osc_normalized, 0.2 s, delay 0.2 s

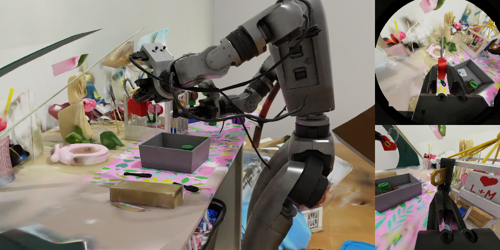R 282 0 80, 71 70 -5, 70 -71 0, 0. L 284 314 186, 77 -49 -42, -54 -84 0, 16. Camera -66 1226 368, 26 -94 -24, -96 -26 0

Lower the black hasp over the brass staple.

[-0.046, -0.043, 0.007, 0.000, 0.001, 0.010, 1.00, -0.007, -0.082, -0.020, 0.046, 0.020, -0.080, 1.00]
